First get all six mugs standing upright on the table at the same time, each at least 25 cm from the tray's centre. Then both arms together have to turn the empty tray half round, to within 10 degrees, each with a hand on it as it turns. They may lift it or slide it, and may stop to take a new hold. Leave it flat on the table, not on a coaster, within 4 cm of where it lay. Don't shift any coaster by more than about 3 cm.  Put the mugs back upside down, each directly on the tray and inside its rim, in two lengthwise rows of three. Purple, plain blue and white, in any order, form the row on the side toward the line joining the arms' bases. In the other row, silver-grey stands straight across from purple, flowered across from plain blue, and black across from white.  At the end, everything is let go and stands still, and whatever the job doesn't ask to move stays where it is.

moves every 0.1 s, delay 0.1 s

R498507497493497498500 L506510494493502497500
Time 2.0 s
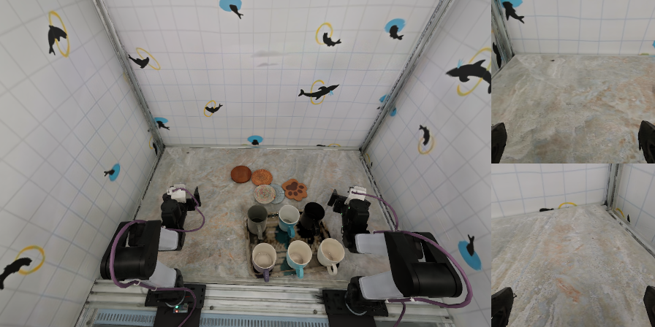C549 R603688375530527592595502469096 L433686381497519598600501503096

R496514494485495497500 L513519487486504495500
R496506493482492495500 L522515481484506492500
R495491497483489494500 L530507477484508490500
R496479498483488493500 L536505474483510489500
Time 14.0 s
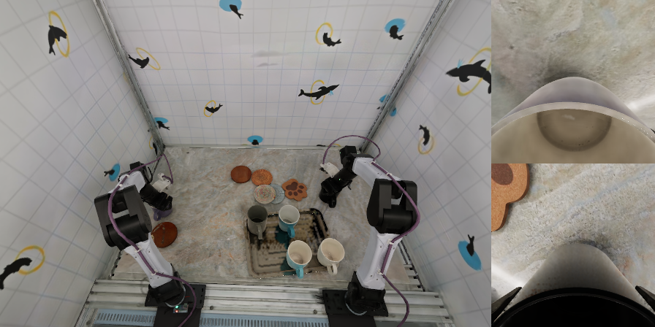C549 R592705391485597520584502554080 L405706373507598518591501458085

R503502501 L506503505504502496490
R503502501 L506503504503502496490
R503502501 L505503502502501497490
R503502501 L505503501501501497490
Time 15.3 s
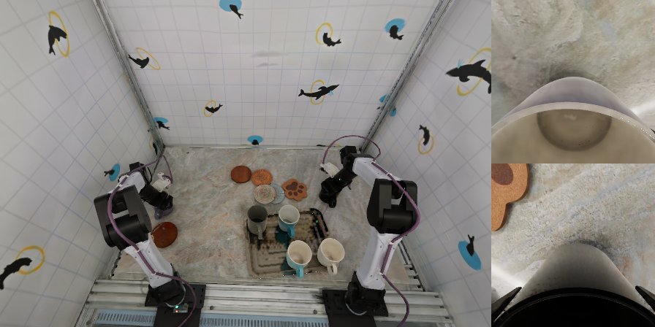C549 R592705391485597520584502554080 L405706375509597521590501457085

R503502501 L504502498
R503502501 L504502498
R503502501 L504502498
R503502501 L504502498
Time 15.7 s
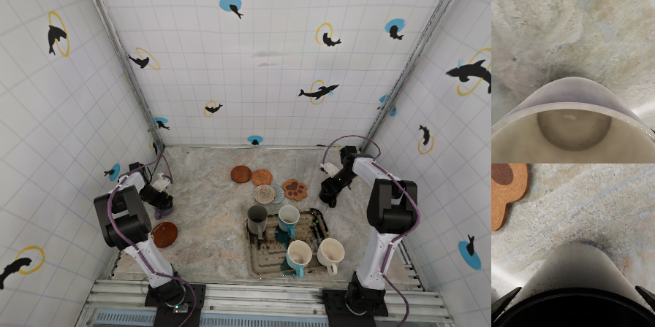C549 R592705391485597520584502554080 L405706375510597522590501457085

R503502501 L504502498
R503502501500500499517 L504502498499500498514
R503502501500500499517 L503502498499500499512
R503502501500500499516 L503502498499500499511
R503501500
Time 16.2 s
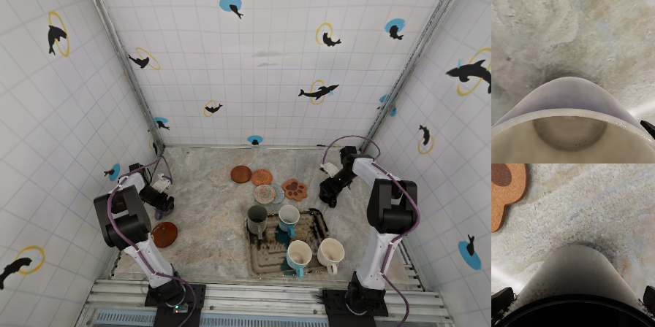C549 R593705391485597521584501555095 L406707374512597522590499457095

R503501498 L499498501
R503501498 L498498501
R502488489495500500500 L501484492496500499500
R503476480491500500500 L504470483493500498500
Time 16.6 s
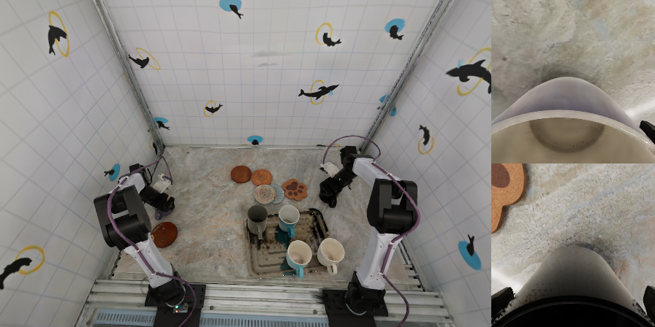C549 R593705392485597521584501555095 L406708374513597521590498456095

R504451480493502500500 L501444483494499499500
R506429483495504499500 L498421485496497500500
R498422473497509499500 L507408487499495502500
R490421458497513498500 L518406484501493504500
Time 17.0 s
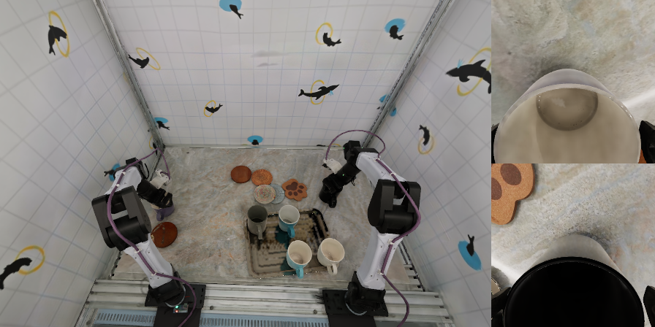C549 R594696390485597518584503554095 L406696373514597518590495456095

R476441434492517498500 L545431474497491503500
R467460424490519497500 L566455468494491503500
R460481415487521497500 L577475465492491503500
R462490414487523496500 L576487462491489504500
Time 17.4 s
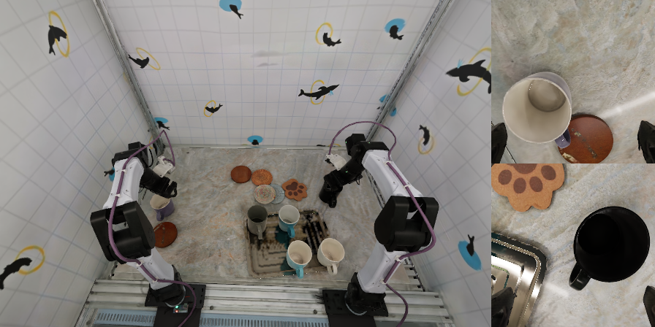C549 R586680376489598518590502544095 L421677370513597521591497458095

R466491418491526495500 L570490464493486505500
R468488421495527493500 L567490468496485507500
R469487424499526493500 L565489470499484507500
R472488428501526493500 L564488472501484507500
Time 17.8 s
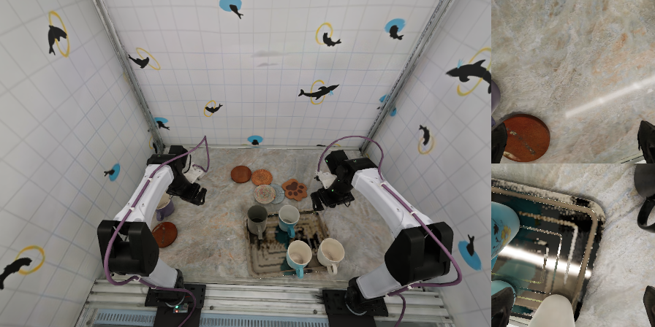C549 R569679350495599511596502528095 L453677359511598513591495459095

R477490433502525494500 L563488474503484506500
R481492437503526495500 L562488476505484506500
R485493442504525496500 L562488478507485505500
R487493446505524497500 L564487482509485503500
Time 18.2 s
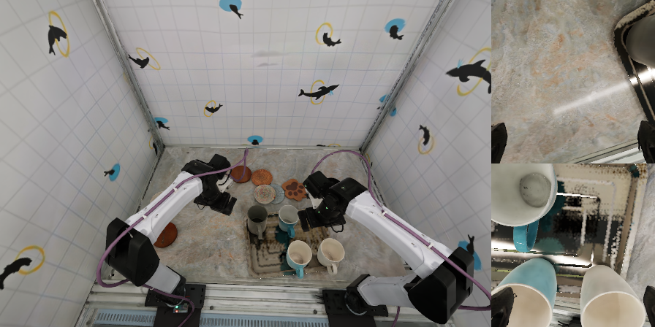C549 R557678333499599514599499517095 L476677349508599512592497461095

R489492450506523498500 L561486489510486502500
R490492453507521499500 L558485493510488500500
R493493458507519499500 L548484498511489499500
R497493463507517499500 L540484501510491499500
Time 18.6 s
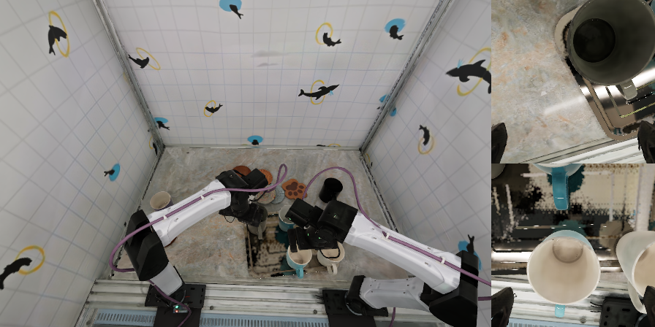C549 R546677317499598518600500507095 L498677340506599514593499463095

R501493470507514499500 L522484506510492499500
R503493474506511499500 L509484510509493500500
R509493486505510498500 L499485511509494500500
R513494495504509497500 L498484511509495500500
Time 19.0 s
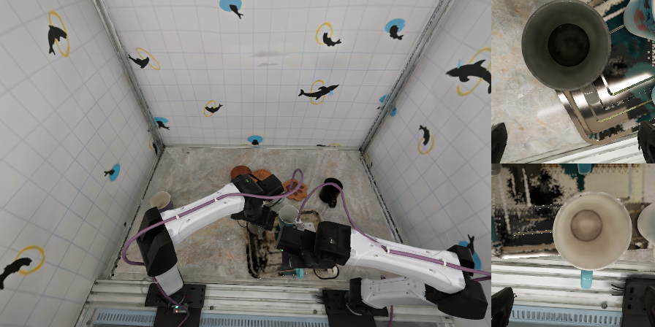C549 R540677306497598522600502502095 L506677338507599516594499466095

R516494501504508496500 L498485511508496500500
R516494502504506496500 L498485510508496501500
R516494502503504496500 L498485510508496501500
R516494502503504495500 L498485510508496501500
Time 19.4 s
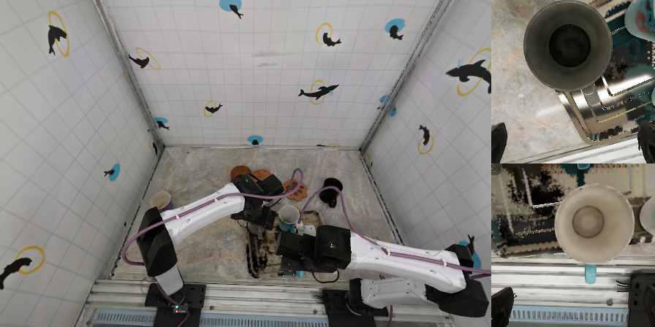C549 R540677305498597523600503498095 L505677338507598516594499467095

R516494502503503495500 L499485510508497501500
R516494501503503495500 L499485510508497500500
R515494501503503496500 L499485510508497500500
R515494502503503496500 L499485510508497500500
R516494502503503496500 L498485510508497501500
R515494502503503495500 L498485510508497501500
R515494501503503496500 L499486508507497501500
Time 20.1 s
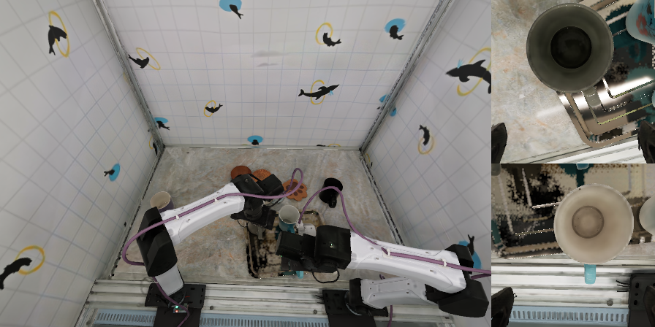C549 R540677305498597523600503497095 L505677338507598517595499468095

R515494501503503496500 L499488507506498500500
R515494502503503495500 L499488507506498500500
R516494502503503495500 L499489506506498500500
R515494502503503495500 L499489506506498501500
R515494501503503495500 L498489506505498501500
R515494501503502496500 L498489506505498501500
R515494502503503496500 L499489506505498500500
R515494502503503495500 L499489506505498500500
R515494502503503495500 L499489506505498500500
R515494501503502496500 L499489506505498500500
R515494502503502496500 L499489506505498500500
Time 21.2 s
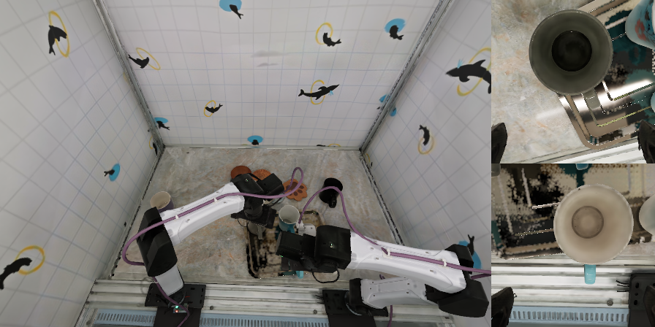C549 R540677305498597523600503497095 L506676339507598519595500469095

R515494502503503496500 L498490505505499501500
R515494502503502496500 L498493503503499501500
R515494501503502495500 L497496500
R515494501503502496500 L497498499
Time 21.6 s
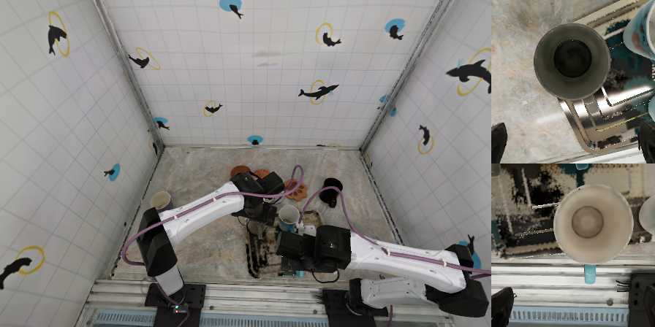C549 R540677305498597523600503497095 L506674341507597522595500470095

R515494501503502496500 L497498499
R515494502503503496500 L497498498
R515494502503503496500 L497498498
R515494502503503496500 L497498498
R515494501503502496500 L497499498
R515494501503502496500 L497498498
R514494501503502496500 L497498498
R513494501502502497500 L497498498
